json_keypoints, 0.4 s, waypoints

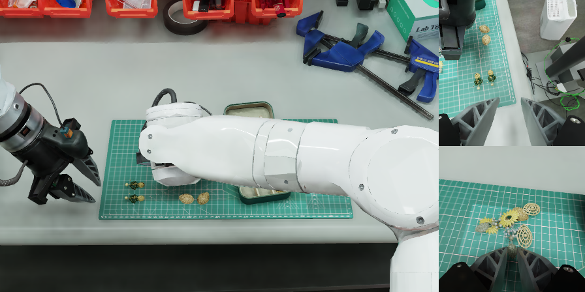R 555 45 14, 50 3 -87, 6 -100 0, 11. L 458 191 83, -12 -45 -88, -97 26 0, 26. Camera 2 0 850, 57 -3 -82, -4 -100 0
{"right": {"points": [494.7, 41.0, 117.6, 553.6, 60.7, 13.7, 555.6, 29.5, 13.6]}, "left": {"points": [472.4, 245.3, 188.8, 435.5, 196.8, 82.9, 479.7, 184.9, 82.8]}}

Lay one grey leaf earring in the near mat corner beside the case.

{"right": {"points": [485.0, 48.9, 150.2, 544.1, 67.2, 46.4, 545.9, 39.8, 46.3]}, "left": {"points": [472.6, 245.0, 188.8, 436.4, 196.3, 83.0, 479.2, 184.9, 82.8]}}
